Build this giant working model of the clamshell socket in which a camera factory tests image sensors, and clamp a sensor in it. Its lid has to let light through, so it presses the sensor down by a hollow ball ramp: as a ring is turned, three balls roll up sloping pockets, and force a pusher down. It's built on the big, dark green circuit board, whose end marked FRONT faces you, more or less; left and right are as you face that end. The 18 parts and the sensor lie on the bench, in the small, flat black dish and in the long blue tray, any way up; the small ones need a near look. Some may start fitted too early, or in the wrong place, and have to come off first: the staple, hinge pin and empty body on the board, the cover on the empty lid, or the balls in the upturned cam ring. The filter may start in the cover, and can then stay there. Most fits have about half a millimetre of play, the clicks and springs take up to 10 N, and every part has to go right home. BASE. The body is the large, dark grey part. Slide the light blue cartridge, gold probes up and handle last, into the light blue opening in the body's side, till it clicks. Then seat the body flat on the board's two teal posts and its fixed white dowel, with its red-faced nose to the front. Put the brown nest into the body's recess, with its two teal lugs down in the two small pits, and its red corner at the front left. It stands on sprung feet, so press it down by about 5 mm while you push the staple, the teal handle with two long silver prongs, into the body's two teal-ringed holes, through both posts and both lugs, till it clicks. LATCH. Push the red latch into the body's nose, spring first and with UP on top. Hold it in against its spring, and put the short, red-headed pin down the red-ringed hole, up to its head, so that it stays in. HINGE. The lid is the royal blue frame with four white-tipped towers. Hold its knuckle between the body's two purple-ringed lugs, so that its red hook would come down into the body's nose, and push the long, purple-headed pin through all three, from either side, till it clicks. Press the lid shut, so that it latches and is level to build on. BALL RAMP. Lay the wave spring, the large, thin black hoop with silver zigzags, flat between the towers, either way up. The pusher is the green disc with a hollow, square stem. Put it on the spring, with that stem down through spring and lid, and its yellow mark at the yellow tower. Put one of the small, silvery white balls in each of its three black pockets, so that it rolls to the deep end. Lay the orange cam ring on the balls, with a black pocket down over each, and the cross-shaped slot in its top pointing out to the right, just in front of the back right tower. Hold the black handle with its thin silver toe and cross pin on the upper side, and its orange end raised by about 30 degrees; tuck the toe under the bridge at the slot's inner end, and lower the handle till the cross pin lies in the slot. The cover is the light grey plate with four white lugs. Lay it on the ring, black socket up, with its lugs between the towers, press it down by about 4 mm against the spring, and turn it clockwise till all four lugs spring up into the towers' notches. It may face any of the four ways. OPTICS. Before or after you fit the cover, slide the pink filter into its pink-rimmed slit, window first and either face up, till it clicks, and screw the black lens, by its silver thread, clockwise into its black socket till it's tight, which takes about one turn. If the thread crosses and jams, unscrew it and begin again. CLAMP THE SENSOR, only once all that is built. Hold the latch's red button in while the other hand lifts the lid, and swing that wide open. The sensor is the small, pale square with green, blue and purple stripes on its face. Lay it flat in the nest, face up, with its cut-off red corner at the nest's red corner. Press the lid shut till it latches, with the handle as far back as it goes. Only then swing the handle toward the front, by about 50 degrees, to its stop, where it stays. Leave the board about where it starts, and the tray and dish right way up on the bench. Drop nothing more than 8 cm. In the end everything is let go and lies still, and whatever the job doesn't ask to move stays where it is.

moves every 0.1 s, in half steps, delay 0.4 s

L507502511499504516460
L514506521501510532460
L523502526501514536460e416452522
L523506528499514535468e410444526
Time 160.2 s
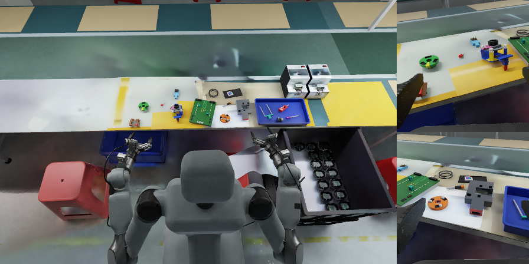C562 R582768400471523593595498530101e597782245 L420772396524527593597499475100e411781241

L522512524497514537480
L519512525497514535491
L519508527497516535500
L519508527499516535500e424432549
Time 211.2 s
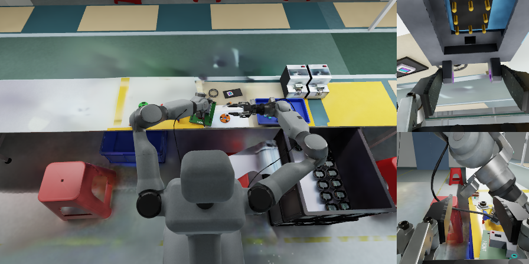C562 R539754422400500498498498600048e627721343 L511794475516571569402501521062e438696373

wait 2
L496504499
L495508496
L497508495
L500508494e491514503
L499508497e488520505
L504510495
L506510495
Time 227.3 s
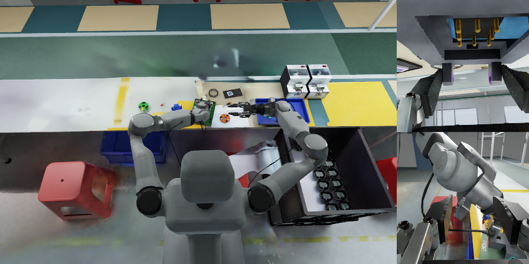C562 R539754422400500498498498600048e627721343 L510798475512559580401499516062e427719374

L497504491508500494490
L499506491
L498508493
L498508493
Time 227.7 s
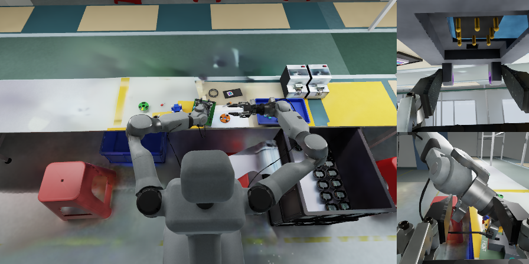C562 R539754422400500498498498600048e627721343 L510797474515553583401502516062e425721373

L498508493
L500508494
L500508494
L498508493
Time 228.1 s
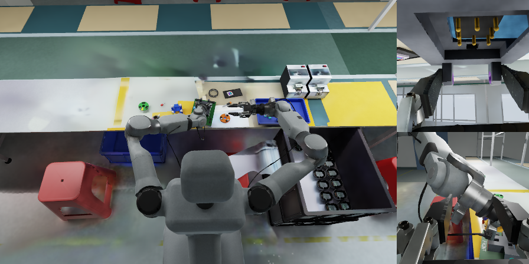C562 R539754422400500498498498600048e627721343 L509797474516550585401504516062e423722373

L498508493
L500510494
L499512496
L499516496
L497518495
L498518493
L498516493
L498518493
L498520493
L498520493
L498518493e506496502
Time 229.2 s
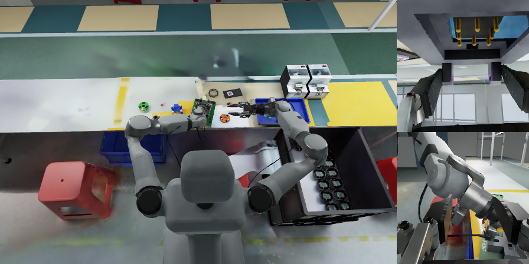C562 R539754422400500498498498600048e627721343 L509798474516550585401504516062e423722373

L498516493e506494502
L498514493
L498514493
L498512493
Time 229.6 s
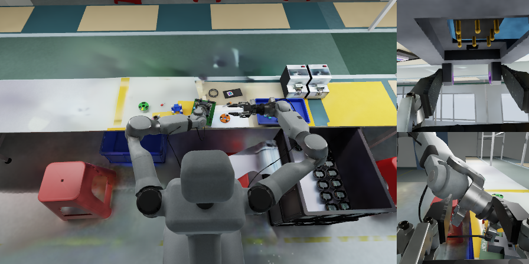C562 R539754422400500498498498600048e627721343 L509799474516549585401504516062e424723373

L498512493
L498514493
L498516493
L498520493500500500490
L498520493
L500500500500500500490
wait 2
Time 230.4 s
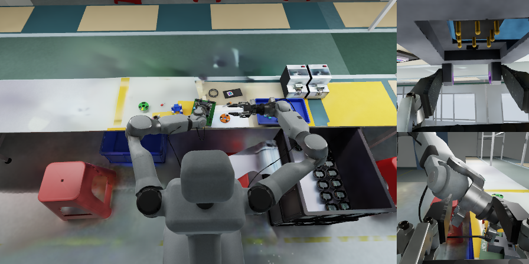C562 R539754422400500498498498600048e627721343 L509799474516549586401504516062e424722373

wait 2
L500502500500500500514
L500502500500500500508
L500502500500500500505
hold
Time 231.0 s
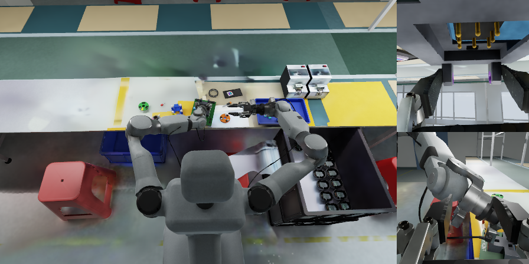C562 R539754422400500498498498600048e627721343 L509799474516548586401504517062e424722373

hold
hold
L497458476
L492418453
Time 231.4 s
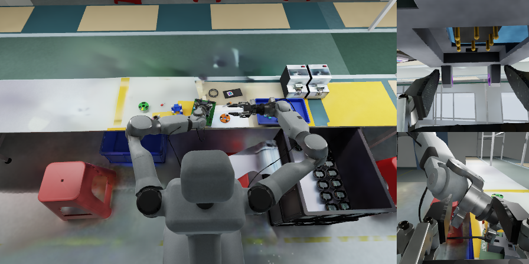C562 R539754422400500498498498600048e627721343 L509799474516549586401504516070e423720373

L485422462494492492500
L474454475486484485500
L455478482480478483500
L443480486480476483500
L438482485481476486500
L432484483481476486500
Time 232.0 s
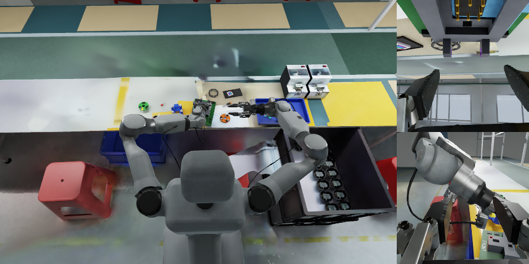C562 R539754422400500498498498600048e627721343 L506789467514552584401508511070e418716371

L455486490488484490500
L453488489492484493500e478482485
L441494481486480491500e472480481
L437490487489482495500
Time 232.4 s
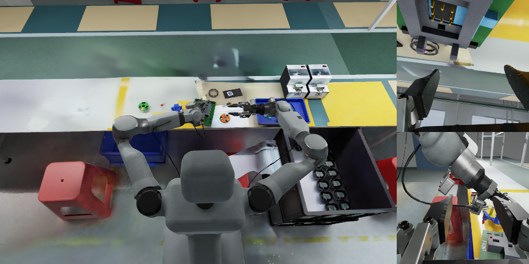C562 R539754422400500498498498600048e627721343 L494788463506564577402519491070e411714368

L439490487489482495500
L437492480485480493500
L435490486489480495500
L435490488489480495500
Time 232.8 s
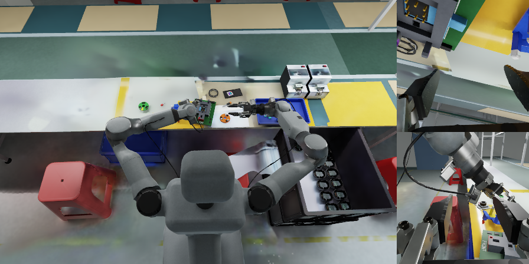C562 R539754422400500498498498600048e627721343 L481787460499571570406524475070e405712364

L432496483487478494500
L429492486489478495500
L430494484491478495500e476480478
L428494484490478497500e477476478
